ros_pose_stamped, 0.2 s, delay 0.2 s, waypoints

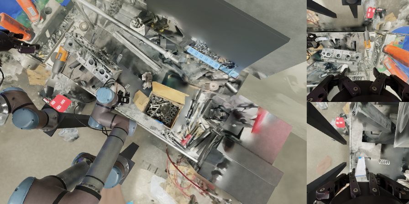R 349 -63 71, 0 0 -100, 100 -1 0, 38. L 371 339 421, 51 -1 -86, 1 100 -1, 88. Camera 362 -325 1170, 10 7 -99, 54 -84 0
right_pose: {position: {x: 0.3489, y: -0.0631, z: 0.0715}, orientation: {x: 0.710, y: 0.704, z: 0.002, w: 0.000}}
right_gripper: {position: 0.0381}
left_pose: {position: {x: 0.3714, y: 0.3389, z: 0.4213}, orientation: {x: 0.004, y: 0.965, z: -0.004, w: 0.262}}
left_gripper: {position: 0.0876}

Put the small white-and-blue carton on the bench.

right_pose: {position: {x: 0.3451, y: -0.0605, z: 0.0685}, orientation: {x: 0.711, y: 0.704, z: 0.001, w: -0.001}}
right_gripper: {position: 0.0383}
